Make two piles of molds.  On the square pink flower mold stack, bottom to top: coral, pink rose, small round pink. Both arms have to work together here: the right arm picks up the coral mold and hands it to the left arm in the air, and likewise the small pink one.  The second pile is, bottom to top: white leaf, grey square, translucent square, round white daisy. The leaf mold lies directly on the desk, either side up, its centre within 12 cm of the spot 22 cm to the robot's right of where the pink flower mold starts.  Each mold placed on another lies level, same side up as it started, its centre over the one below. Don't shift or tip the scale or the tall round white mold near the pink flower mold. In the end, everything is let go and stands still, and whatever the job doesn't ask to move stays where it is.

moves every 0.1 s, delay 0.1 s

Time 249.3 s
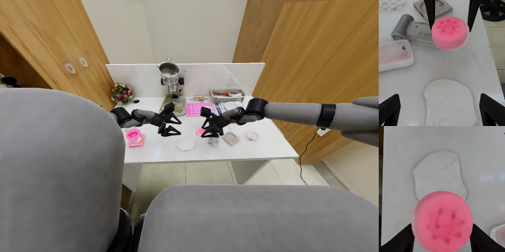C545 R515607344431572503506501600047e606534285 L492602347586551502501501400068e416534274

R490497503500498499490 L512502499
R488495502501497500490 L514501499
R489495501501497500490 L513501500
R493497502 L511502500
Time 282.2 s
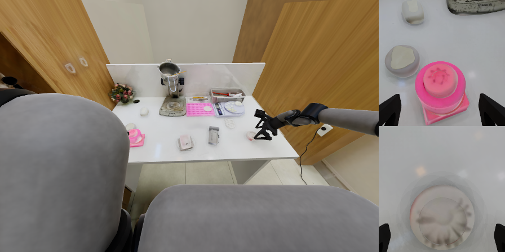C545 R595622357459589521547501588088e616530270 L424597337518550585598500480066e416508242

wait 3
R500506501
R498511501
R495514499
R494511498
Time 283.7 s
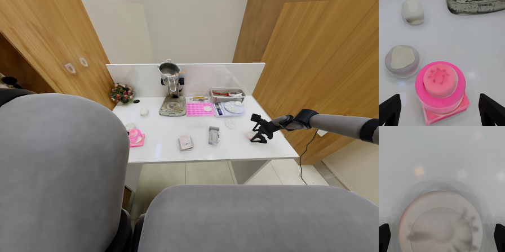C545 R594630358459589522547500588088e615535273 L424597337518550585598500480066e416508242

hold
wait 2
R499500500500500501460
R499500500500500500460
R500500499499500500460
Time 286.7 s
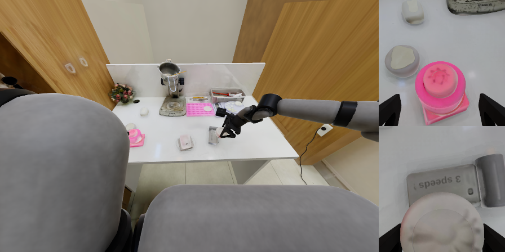C545 R541614350456589515534501594064e609531282 L424597337518550585598500480066e416508242

R461496494501496500490
R463496494500497500490
R462495494500497500490
R462495494501496501490
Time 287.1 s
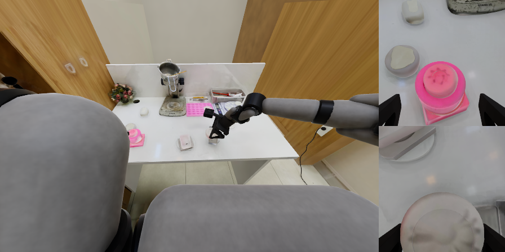C545 R527613348456589513531501595064e604535288 L424597337518550585598500480066e416508242

R462495494501496501490
R464496494501497500490
R463497494500497500490
R464498494500497500490
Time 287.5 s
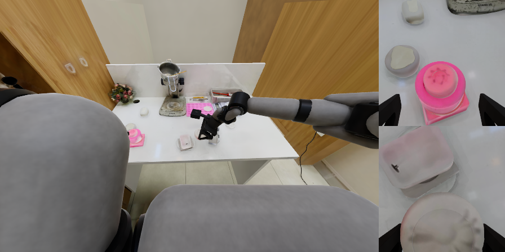C545 R514612346455588512526500597064e598538293 L424597337518550585598500480066e416508242

R466499495
R478499497500499500490
R481501497500498501490
R482502498
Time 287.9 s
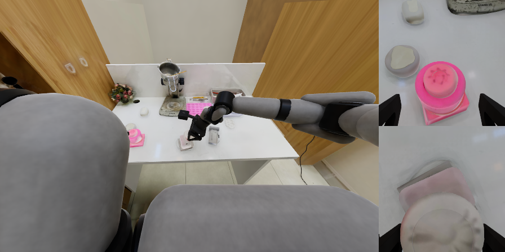C545 R501611344454588510523500597064e591541298 L424597337518550585598500480066e416508242

R482504497500499500490
R487501497
R496507500
R502512501
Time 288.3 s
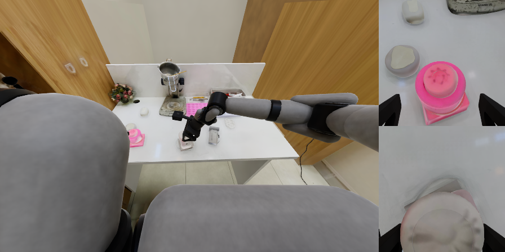C545 R496612343453588510521500598064e587544300 L424597337518550585598500480066e416508242

R502513500
R499510499
R499507501
R499506501
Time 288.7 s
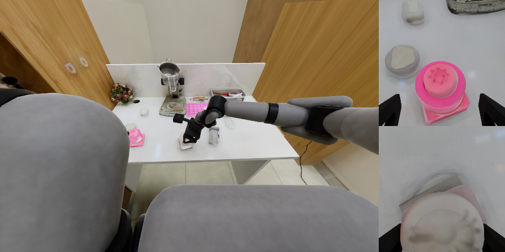C545 R496616343454588509522501598064e587545300 L424597337518550585598500480066e416508242

R500508500
R500509500
R500506500
R500503501
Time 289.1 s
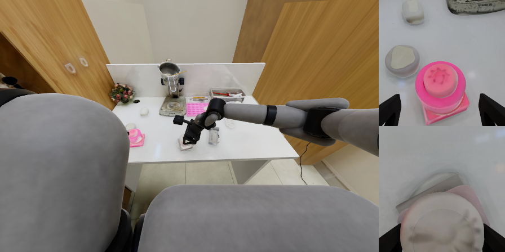C545 R496619343454588509522501598064e587547300 L424597337518550585598500480066e416508242

hold
hold
hold
hold
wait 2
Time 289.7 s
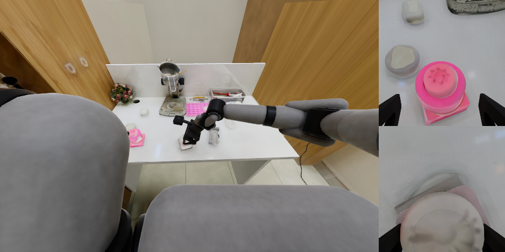C545 R496619344454588510522500598064e587547300 L424597337518550585598500480066e416508242

R500500500500500500526
R500500500500500500526
R500500500500500500524
R500500500500500500506
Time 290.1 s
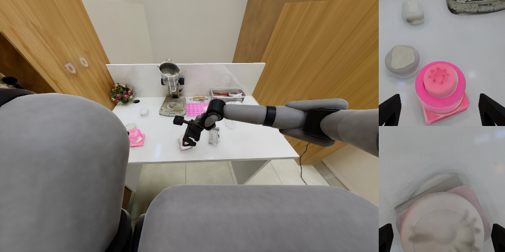C545 R496619344454588510522500598086e587547300 L424597337518550585598500480066e416508242

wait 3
R502495500
R504491499
R505487499
R506485500
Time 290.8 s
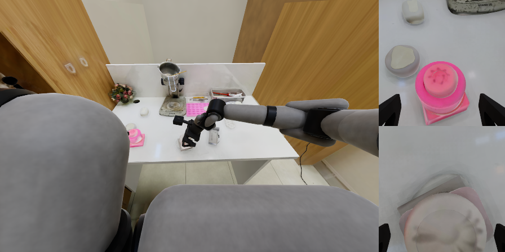C545 R496618342453588509521501598089e588546300 L424597337518550585598500480066e416508242

R511478500
R515470499
R517464499
R518463499
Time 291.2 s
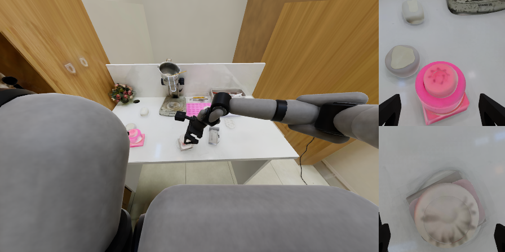C545 R500608342453588511521500598089e591540299 L424597337518550585598500480067e416508242

R512477498
R507491499
R503498497
R502499497
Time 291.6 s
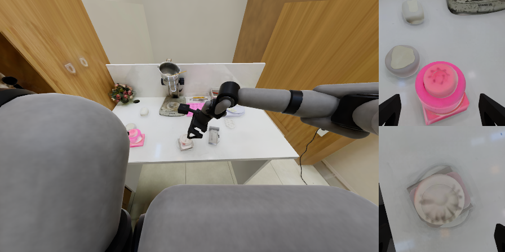C545 R502602343453588512522499598089e594536297 L424597337518550585598500480067e416508242

R502499497
R502499497
R502499498
R501499498
hold
